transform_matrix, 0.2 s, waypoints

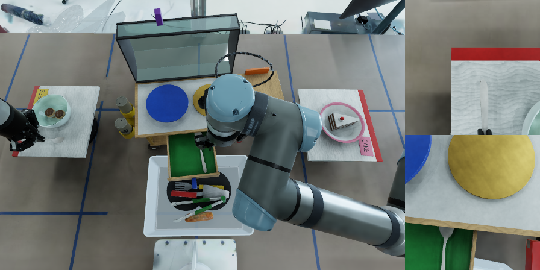R 380 -80 190, 6 0 -100, 19 -98 1, 56. L 423 481 157, 0 7 -100, 100 -4 0, 6. Camera 177 -26 811, 35 -1 -94, -2 -100 0
right matrix: 0.980 0.191 0.063 0.380 0.191 -0.982 -0.001 -0.080 0.061 0.013 -0.998 0.190; gripper: 0.056
left matrix: 0.037 0.999 0.004 0.423 0.997 -0.037 0.068 0.481 0.069 0.001 -0.998 0.157; gripper: 0.006

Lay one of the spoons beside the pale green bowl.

right matrix: 0.985 0.155 0.071 0.383 0.155 -0.988 0.007 -0.024 0.071 0.004 -0.997 0.185
left matrix: 0.036 0.999 0.004 0.423 0.997 -0.036 0.068 0.481 0.068 0.001 -0.998 0.157; gripper: 0.000
